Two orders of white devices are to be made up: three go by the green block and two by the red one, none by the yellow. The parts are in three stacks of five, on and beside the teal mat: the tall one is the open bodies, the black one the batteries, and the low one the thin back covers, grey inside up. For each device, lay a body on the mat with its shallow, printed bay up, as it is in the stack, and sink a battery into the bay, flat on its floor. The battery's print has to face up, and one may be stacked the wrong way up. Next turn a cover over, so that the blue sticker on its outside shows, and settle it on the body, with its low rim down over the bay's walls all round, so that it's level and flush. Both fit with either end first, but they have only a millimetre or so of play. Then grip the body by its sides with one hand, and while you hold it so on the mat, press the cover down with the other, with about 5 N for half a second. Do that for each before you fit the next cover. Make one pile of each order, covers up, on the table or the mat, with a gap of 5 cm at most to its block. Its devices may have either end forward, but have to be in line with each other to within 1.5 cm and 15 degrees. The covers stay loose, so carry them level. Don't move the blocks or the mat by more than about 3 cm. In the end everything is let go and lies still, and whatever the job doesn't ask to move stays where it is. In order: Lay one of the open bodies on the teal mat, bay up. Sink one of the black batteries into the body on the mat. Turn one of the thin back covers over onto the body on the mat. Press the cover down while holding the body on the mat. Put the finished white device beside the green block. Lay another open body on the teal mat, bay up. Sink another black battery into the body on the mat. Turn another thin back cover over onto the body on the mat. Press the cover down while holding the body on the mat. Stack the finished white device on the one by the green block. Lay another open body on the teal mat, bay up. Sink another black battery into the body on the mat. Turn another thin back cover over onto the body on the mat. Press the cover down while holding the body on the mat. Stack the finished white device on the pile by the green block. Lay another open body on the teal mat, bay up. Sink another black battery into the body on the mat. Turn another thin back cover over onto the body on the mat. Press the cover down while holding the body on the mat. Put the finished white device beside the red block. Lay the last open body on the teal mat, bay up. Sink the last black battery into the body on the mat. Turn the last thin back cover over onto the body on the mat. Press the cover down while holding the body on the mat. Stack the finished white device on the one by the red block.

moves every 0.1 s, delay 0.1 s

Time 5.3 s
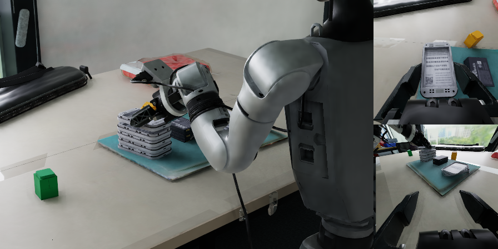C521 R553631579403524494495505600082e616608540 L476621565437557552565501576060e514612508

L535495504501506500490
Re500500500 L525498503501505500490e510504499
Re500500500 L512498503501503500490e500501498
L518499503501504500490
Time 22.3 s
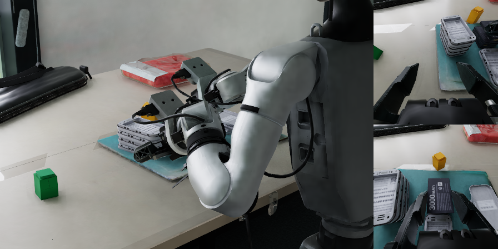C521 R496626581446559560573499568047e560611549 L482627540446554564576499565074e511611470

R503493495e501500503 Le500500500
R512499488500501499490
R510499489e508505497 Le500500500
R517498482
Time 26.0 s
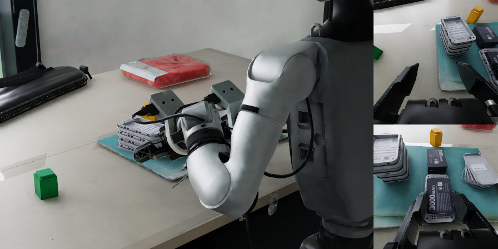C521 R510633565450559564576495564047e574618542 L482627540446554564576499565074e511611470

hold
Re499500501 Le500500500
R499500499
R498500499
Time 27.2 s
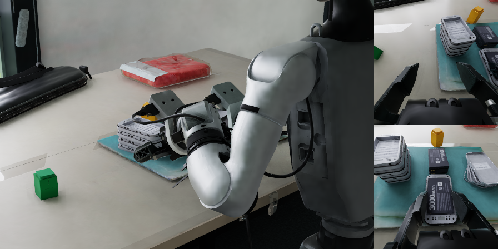C521 R510634564448558562576499565047e574618542 L482627540446554564576499565074e511611470

hold
hold
hold
R500500500500500499514
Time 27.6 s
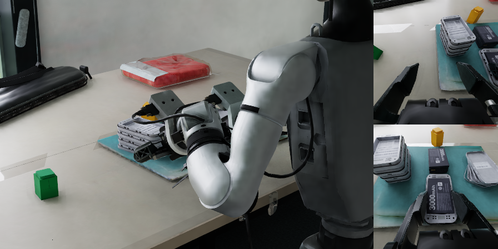C521 R510634564447558562576500565047e575618541 L482627540446554564576499565074e511611470

R500500500500500499511e499499502 Le500500500
R500499500500500500507
R499497499
R499496500e498499501 Le500500500
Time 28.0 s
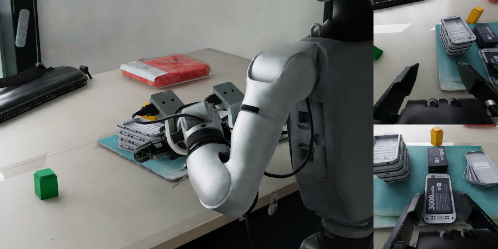C521 R510634565448559562576499565057e575618541 L482627540446554564576499565074e511611470

R499495500
R499491500
R498491499e496498503 Le500500500
R498488500
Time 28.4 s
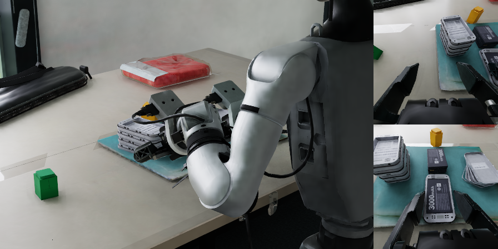C521 R510633564448558562576499565057e574618541 L482627540446554564576499565074e511611470

R500486507
R503483515500499500500
R506486527500497500515
R508491536500497500515e506497516
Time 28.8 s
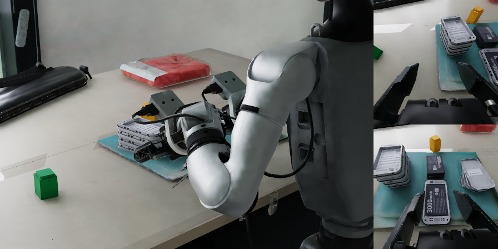C521 R511628568448558562576499565061e573617544 L482627540446554564576499565074e511611470

R507494532499497501508e506497513
R507494533499497501500
R509495536500497501500
R507495536499496501500
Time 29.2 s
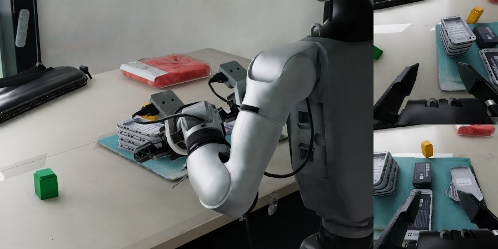C521 R513627579445559559573499568072e576616549 L482627540446554564576499565074e511611470

R504496523
R503496519
R503497520500499501500
R504496522
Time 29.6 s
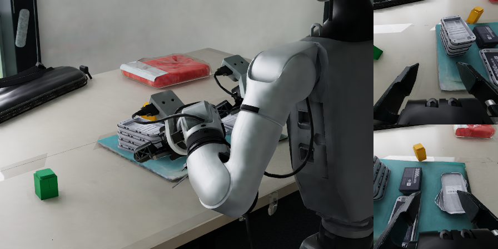C521 R516627587443560557571500571072e579614555 L482627540446554564576499565074e511611470

R503496519500499501500
R502495516
R501494513
R501496511
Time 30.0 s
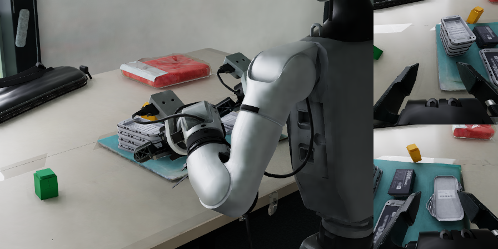C521 R517627592443561555569499572072e581612559 L482627540446554564576499565074e511611470

R501497511
R502498512501500502500
R502499513
R502498512
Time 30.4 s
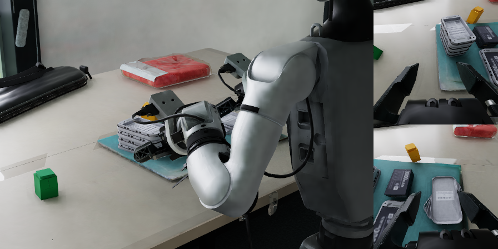C521 R517628594441561554568501573072e582611560 L482627540446554564576499565074e511611470

R501498508
R501497505
R501496505
R501496505
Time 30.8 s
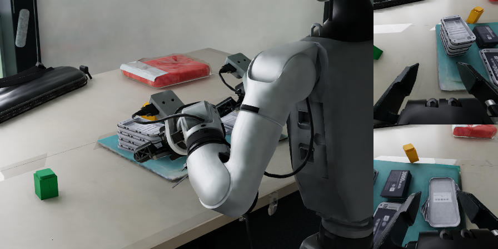C521 R517628596441561554568501574072e583611561 L482627540446554564576499565074e511611470

R500497504
R500497503
R500497502
R500497501
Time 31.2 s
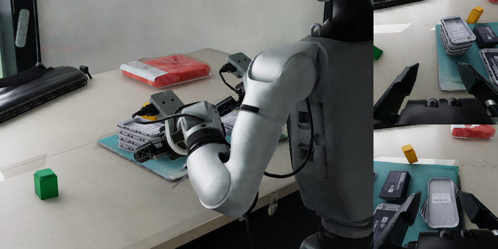C521 R518628596441560554568501573072e583611561 L482627540446554564576499565074e511611470

R499498501
hold
hold
hold
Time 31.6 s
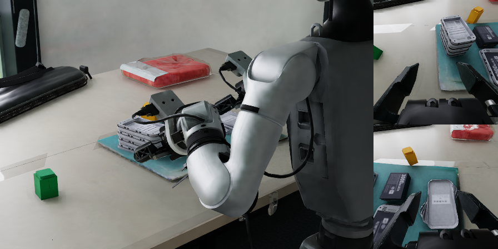C521 R517627597441559555569501573072e583611561 L482627540446554564576499565074e511611470

hold
R502504501
R503507501
R504509502
R503510500
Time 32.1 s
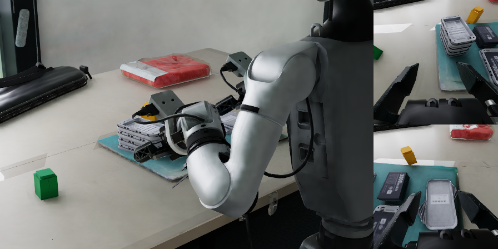C521 R518628597441559555569501573072e584611561 L482627540446554564576499565074e511611470

R502510500
R501510499
R501508499
R501506499
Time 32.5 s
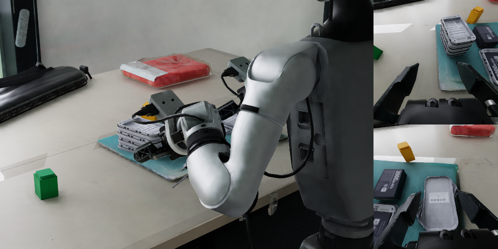C521 R518631598441559555569501573072e585611560 L482627540446554564576499565074e511611470

R500504499
R501504499
R501503499
R500502499
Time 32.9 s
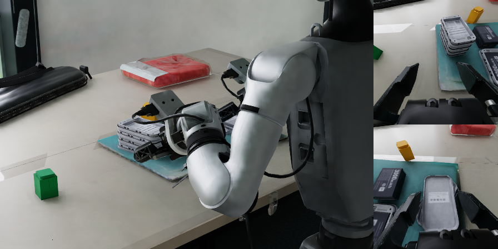C521 R519632598441559555569501573072e585611560 L482627540446554564576499565074e511611470

R500502499
hold
hold
hold
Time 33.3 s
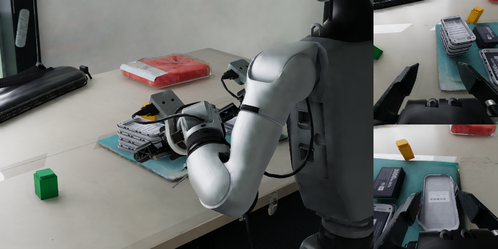C521 R519632598441559555569501573072e585611560 L482627540446554564576499565074e511611470

hold
R500500500500501500479
R500500500500501500479
R500500500500500501488
R500500500500500501492
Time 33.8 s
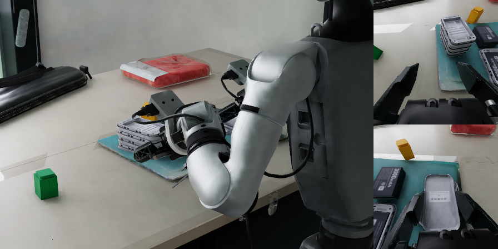C521 R519632598441559555569501572059e585611560 L482627540446554564576499565074e511611470

R500500500500500500492
R501500500500500500492
R500497499 L501496502501500498500
R500493499 L503491503503501497500
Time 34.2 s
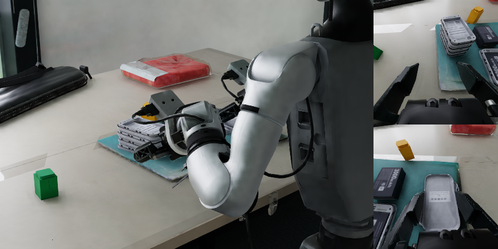C521 R519632598441559555569501572059e585611560 L482627540446554564576499565074e511611470

R500487499498500502490 L507489507508502492500
R498482498496499506490 L511489511512503489500
R496481496493499511490 L513488515515503486500
R494482493490498515490 L513488516516503485500
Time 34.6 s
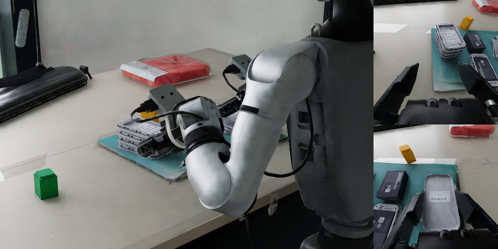C521 R519629597439559554569505572059e585611560 L484624543452552570577486563074e511611471

R494484492488498517490 L513489516516503484500
R493484491487498519490 L513489516517503484500
R493484492487499520490 L514489516517503484500
R493484491487499520490 L514489516517503484500
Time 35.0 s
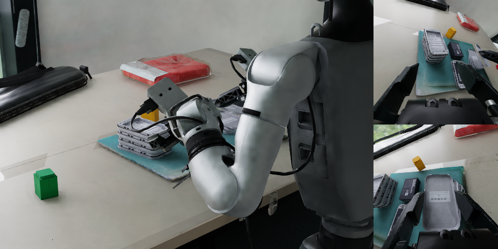C521 R517624594428553544565528571059e586612558 L489619548463545582574461555074e514613472

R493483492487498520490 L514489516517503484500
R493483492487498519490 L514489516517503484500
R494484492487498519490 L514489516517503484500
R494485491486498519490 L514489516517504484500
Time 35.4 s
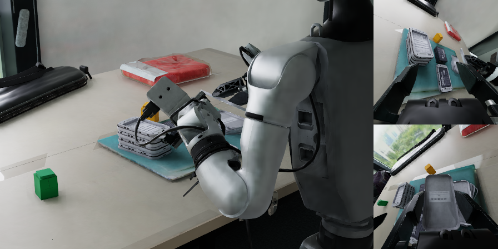C521 R515620591418544537556549567059e587614556 L493615553472535590568441544074e517615474

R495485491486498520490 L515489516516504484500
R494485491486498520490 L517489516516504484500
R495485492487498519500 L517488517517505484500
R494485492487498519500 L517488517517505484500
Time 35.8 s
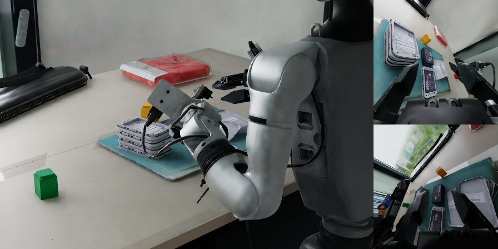C521 R512615588408528528539573556049e587616552 L498611559481519596554420526074e522617478

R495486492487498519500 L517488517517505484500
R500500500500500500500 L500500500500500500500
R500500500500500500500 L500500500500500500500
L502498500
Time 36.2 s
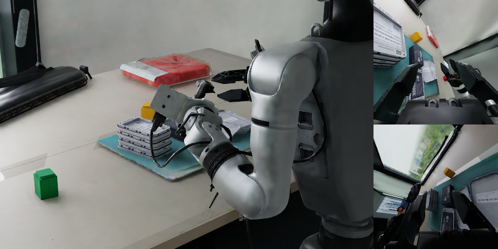C521 R511612587405519526530582549049e587617549 L499609562484510598546413517074e524618480

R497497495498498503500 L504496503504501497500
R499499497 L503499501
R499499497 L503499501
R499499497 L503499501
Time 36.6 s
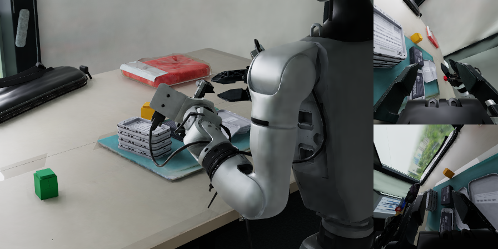C521 R511612587405518526529582550049e587617550 L500608562484509598546412515074e524618480

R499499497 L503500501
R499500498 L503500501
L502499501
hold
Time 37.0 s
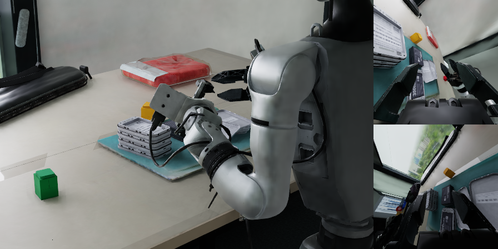C521 R511612586405518526529582549049e587617550 L500608562484508598545412515074e524618480

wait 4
L502502500497499502500
L504504500495499504500
L507507500491499509500
L509510500488498512500
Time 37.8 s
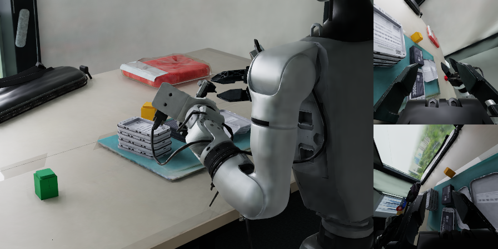C521 R511612586405518525528582549049e587617550 L501609563483511598547414518074e524618480

L511512499486498515500
L511513499485497516500
L512514499484497517500
L511514499484497517500
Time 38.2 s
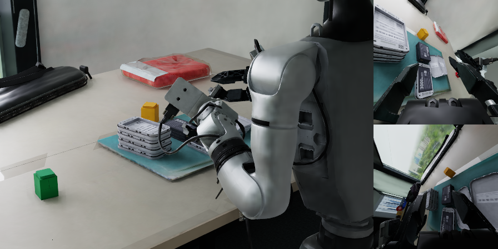C521 R511612586405518525528582549049e587617550 L504614563478525594560428533074e525618481

L512513499484497517500
L511513499484497517500
L511513499484497517500
L511513499484497517500
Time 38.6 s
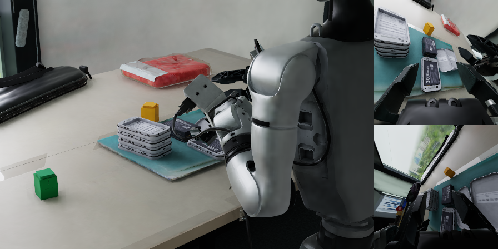C521 R511612586405518525528582549049e587617550 L508619563468538587571449548074e526619483

L512513499484497517500
L512513498483498517500
L511515498483498517500
Re500500499 L507511498488498511500e500500508
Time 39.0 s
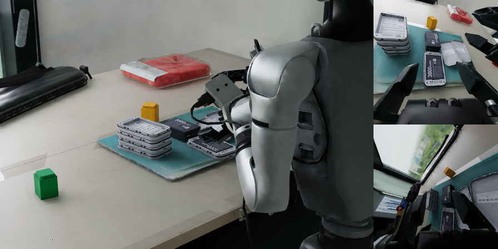C521 R511612586405518525528582549049e587617550 L512624563458546578577474558074e527619487

Re500500499 L503506498494499505500e495499503
L505507499493499507500
Re500500499 L506507500494499505500e498499505
L507510500493499507500
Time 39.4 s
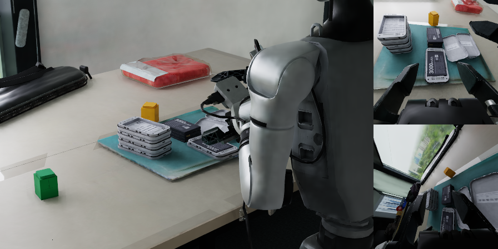C521 R511612586405518525528582549049e587617550 L514626562452549572578487561074e526619489

Re500500500 L502507499495499505500e497500503
L503510499494498507500
L502512500496499504500
L502516499497499503500
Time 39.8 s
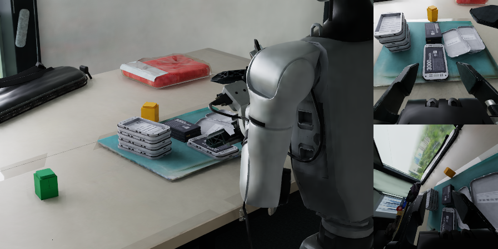C521 R511612586405518525528582549049e587617550 L515629562449551569579496562074e526619491

L500514500
L500512500
L499508500
L499505499
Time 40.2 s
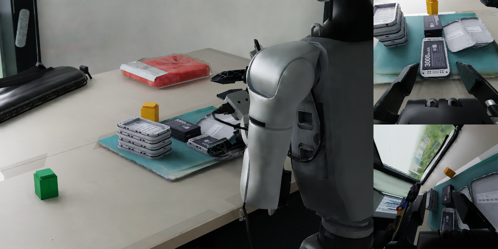C521 R511612586405518525528582549049e587617550 L516634562447552567578499562074e526619490

L499503499
L499502499
L499501500500500501474
L499500500500500501474
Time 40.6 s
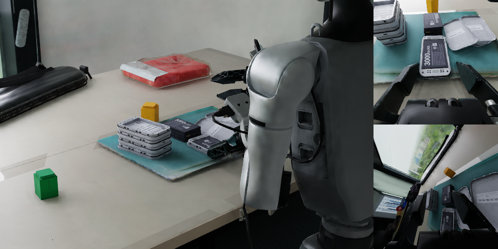C521 R511612586405518525528582549049e587617550 L516635562447552567578499563069e526619489

L499500500500500500486
L500500500500500500490
L500500500500500500490
L500500500500500500490
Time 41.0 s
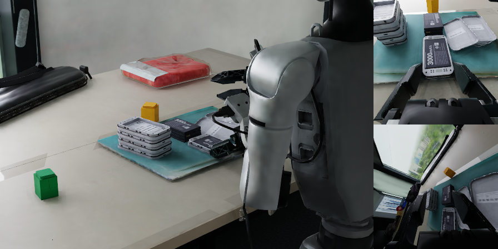C521 R511612586405518525528582549049e587617550 L516635562447551567578499562059e526619489

L499498499
L498497498
L494497494500499500490
L489497490
L487498490501497499490
L489499492501498499490
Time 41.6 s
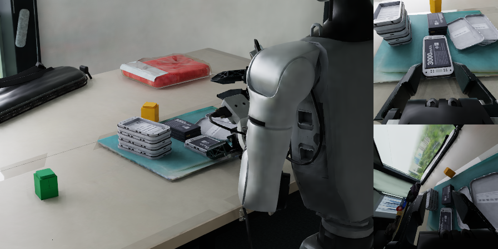C521 R511612586405518525528582549049e587617550 L513635559446551566578501563059e525619487

L493500496
L496501498
R500501500502500498500 L498501499501498499514
R500502499504500495500 L498501499501498500514
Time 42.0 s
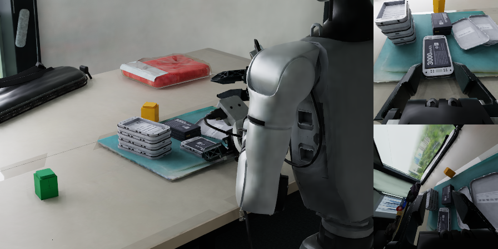C521 R511612586405518525528582549049e587617550 L512635558446551567577500563061e524619485

R499504498507500490521 L499496499500499500510
R498505497509499487521 L499491500
R498506496511499484511 L498483500503501497500
R498508496512499482500 L497478500506501494500
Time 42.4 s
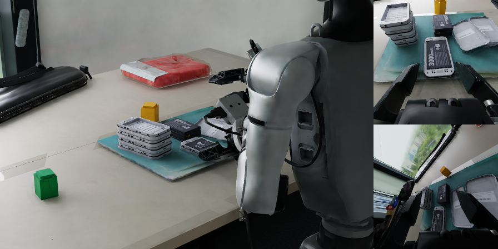C521 R511614586408527527538574556068e586616551 L511634558445551566577500564072e524619485

R498508496512499482500 L493478500510502490500
R498508497513499482500 L491480500513502487500
R499509497513499481500 L490482500516503484500
R499508497513499481500 L489482501518503483500
